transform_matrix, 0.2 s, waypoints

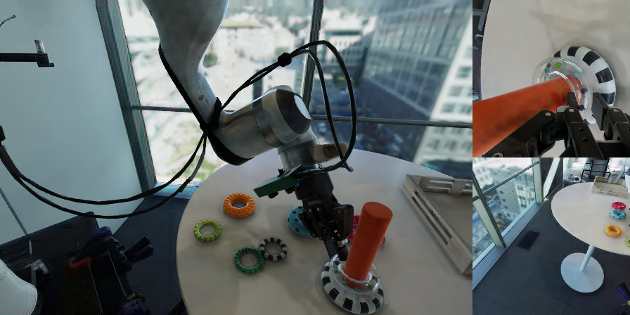R 549 -309 56, -13 -66 -74, 12 73 -67, 21. Camera 203 -437 432, 54 70 -47, 79 -61 0
matrix: -0.985 0.119 -0.126 0.549 0.172 0.733 -0.658 -0.309 0.014 -0.670 -0.742 0.056; gripper: 0.021

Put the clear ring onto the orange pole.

matrix: -0.987 0.118 -0.105 0.559 0.158 0.722 -0.674 -0.319 -0.004 -0.682 -0.732 0.051; gripper: 0.000
